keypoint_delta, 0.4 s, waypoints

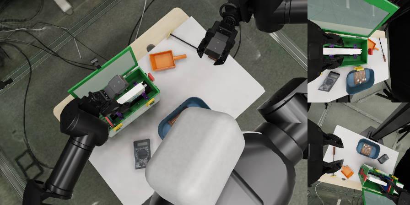R 198 951 339, -13 96 -23, -88 0 48, 48. L -117 1057 216, 36 89 29, 62 0 -79, 42. Camera 1222, 0 98 19, 100 0 0

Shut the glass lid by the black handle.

R500500500504500498496500502 L500443505496504490495501501
